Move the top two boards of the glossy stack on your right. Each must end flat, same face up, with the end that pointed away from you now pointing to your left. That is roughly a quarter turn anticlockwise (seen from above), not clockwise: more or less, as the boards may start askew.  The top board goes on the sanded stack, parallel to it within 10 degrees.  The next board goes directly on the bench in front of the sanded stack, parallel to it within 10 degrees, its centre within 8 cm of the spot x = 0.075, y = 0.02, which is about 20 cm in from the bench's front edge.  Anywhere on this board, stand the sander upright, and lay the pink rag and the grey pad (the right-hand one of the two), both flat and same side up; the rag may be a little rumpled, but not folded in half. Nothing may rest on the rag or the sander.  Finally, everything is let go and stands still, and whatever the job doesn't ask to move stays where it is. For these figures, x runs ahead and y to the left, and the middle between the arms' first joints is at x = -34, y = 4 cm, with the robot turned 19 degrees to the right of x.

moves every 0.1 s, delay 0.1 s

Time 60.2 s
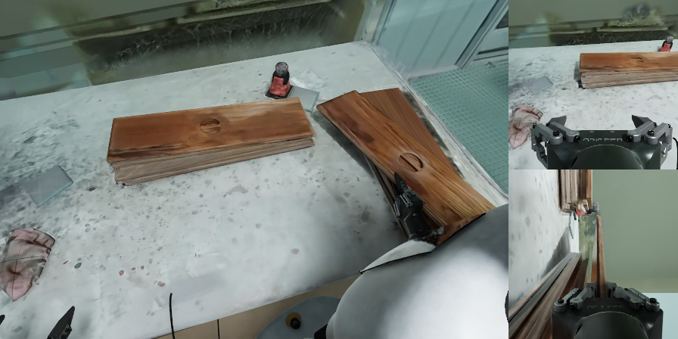C557 R600670362487505599495400504016e653616230 L415622269496557582600495508102e488587143

R500510500
R500510499
R500511499
R499512498
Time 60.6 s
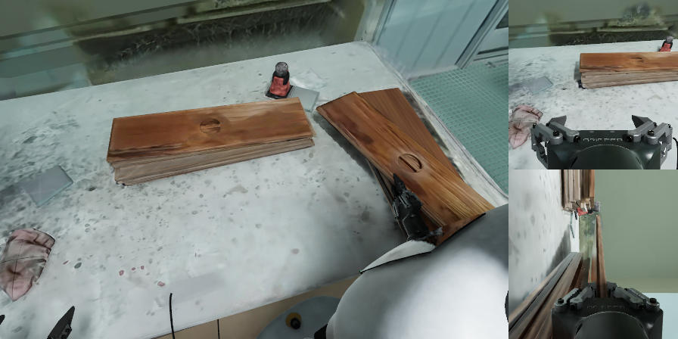C557 R600672363487504599495400503016e653618231 L415622269496557582600495508102e488587143

R499510499
R499510499
R499513499
R499514499
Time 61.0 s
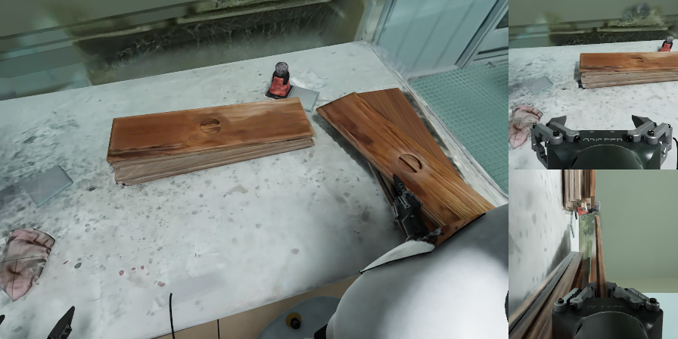C557 R600672363488503599494400503016e652618231 L415622269496557582600495508102e488587143

R499514499
R499515499
R498515499
R498515499
R499515499e501504505
R499515499e501504505
R498515499
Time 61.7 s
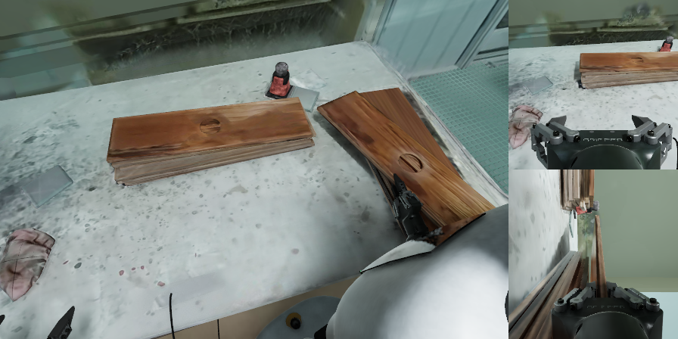C557 R601672363488503599494400502016e653618232 L415622269496557582600495508102e488587143

R498515499
R498515499
R498515499
R498515499
R498515499
R498515499
R499506499497502501514
R499498500497504501512
R499501499498508502510
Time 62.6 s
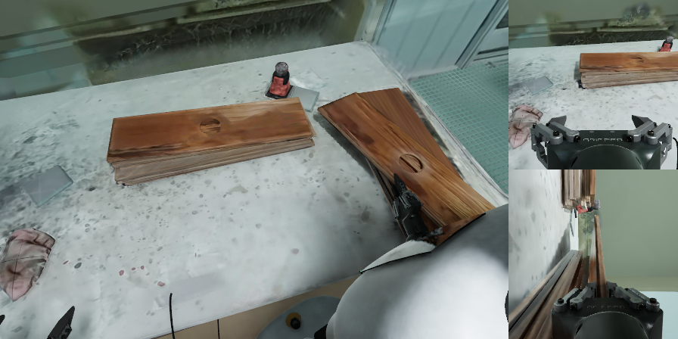C557 R601672363489503599494400503021e652619232 L415622269496557582600495508102e488587143

R500507498499510502500
R500518498498508501500
R499522498497504500500
R500518503497504500500
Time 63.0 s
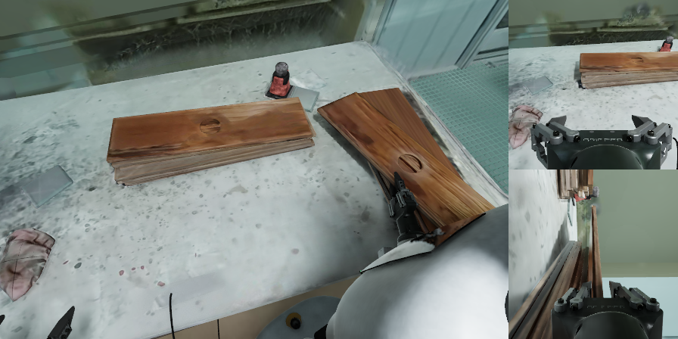C557 R601673363500503600496400503028e646623230 L415622269496557582600495508102e488587143

R501512508498504501500
R501509509498504501500
R501509507497503501500
R501509503497502501500
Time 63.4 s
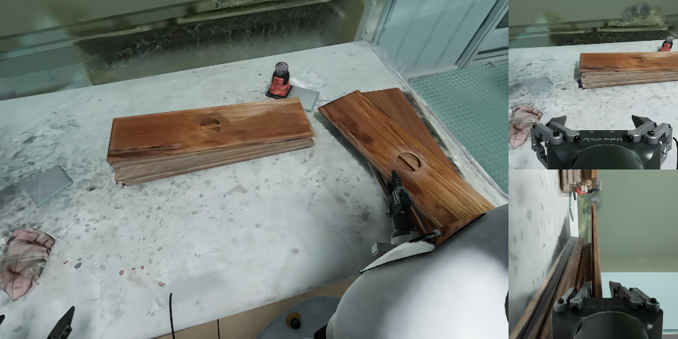C557 R601674366504503600496400503028e643626231 L415622269496557582600495508102e488587143

R501509503
R501509503498502501500
R501509504498502500500
R501509504497502500500
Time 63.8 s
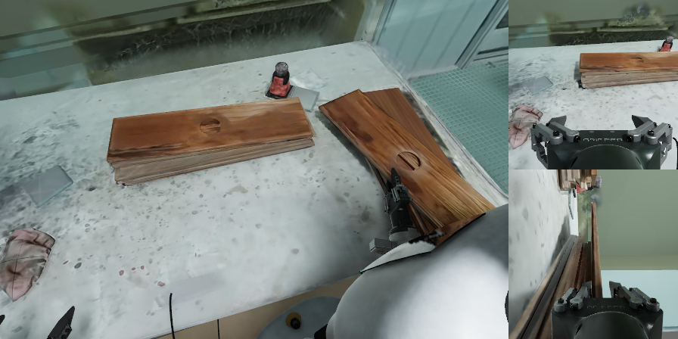C557 R602674368506502600496400503028e641628232 L415622269496557582600495508102e488587143

R501509504497502501500
R501509502497502501500e492504498
R501509500
R501509499
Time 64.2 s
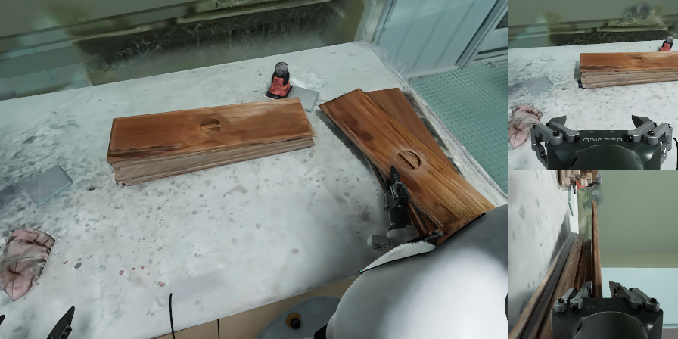C557 R602674370508503600496400503028e640629232 L415622269496557582600495508102e488587143

R500509499
R500509498
R500509498
R500507498
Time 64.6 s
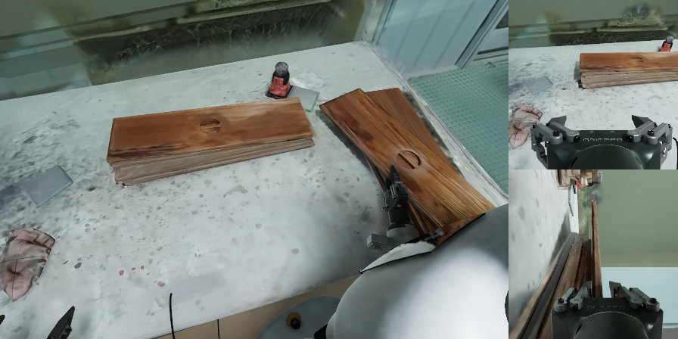C557 R602674370508503600496400504028e639629232 L415622269496557582600495508102e488587143

R500505498
R500503499
R500503499
R500502499
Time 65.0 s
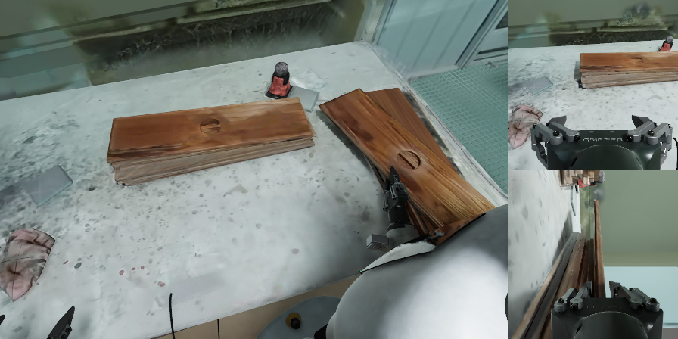C557 R602676370509504600496400505028e639629232 L415622269496557582600495508102e488587143

hold
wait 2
R500500505
R500500510500502500500
R500499512
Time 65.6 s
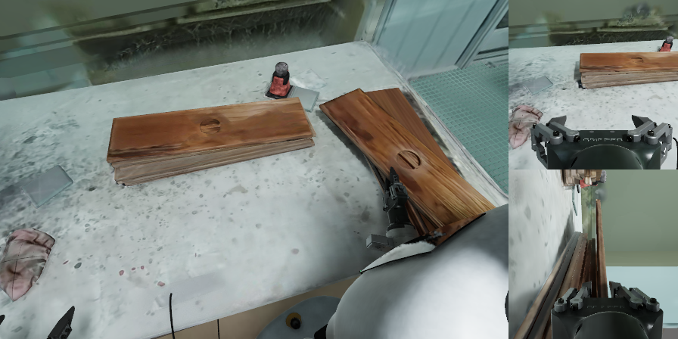C557 R602676371509505599496400506028e639630232 L415622269496557582600495508102e488587143

R499498508
R500499506
R501499506501501500500
R501499507e493505502
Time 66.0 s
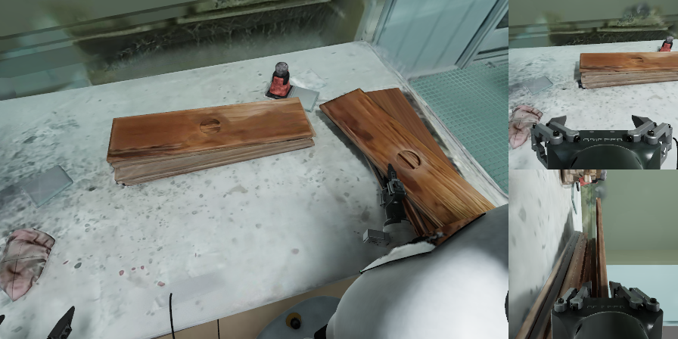C557 R602676374510505599497400506028e637632234 L415622269496557582600495508102e488587143

R501499507501502499500
R501499507
R501499507
R501499505
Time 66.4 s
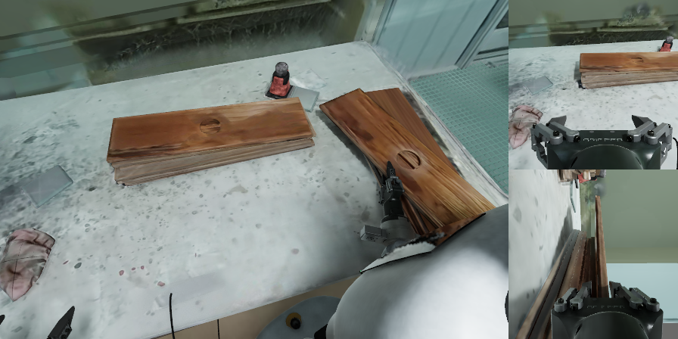C557 R602676376512504599497400505028e635634235 L415622269496557582600495508102e488587143

R501499503
R501498501
R501499501
R501499501
R501499501
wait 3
R500499500500500500472
